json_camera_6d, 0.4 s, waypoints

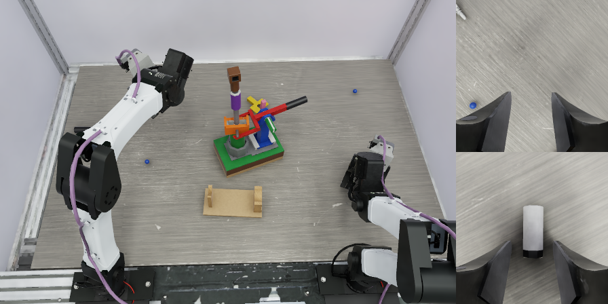R 377 80 1040, 34 -28 90, 90 37 -23, 45. L -201 -140 1001, -49 -18 85, 69 -67 26, 43. Camera 959, -1 -51 -86
{"right": {"position": [0.377, 0.080, 1.040], "rotation": [0.264, -0.888, -0.376, 0.902, 0.366, -0.231], "gripper": 0.045}, "left": {"position": [-0.201, -0.140, 1.001], "rotation": [-0.526, -0.717, -0.457, 0.692, -0.673, 0.260], "gripper": 0.043}}

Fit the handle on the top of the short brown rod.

{"right": {"position": [0.377, 0.080, 1.040], "rotation": [0.264, -0.888, -0.376, 0.902, 0.366, -0.231], "gripper": 0.046}, "left": {"position": [-0.349, -0.135, 1.061], "rotation": [-0.802, -0.472, -0.366, 0.309, -0.852, 0.422], "gripper": 0.043}}
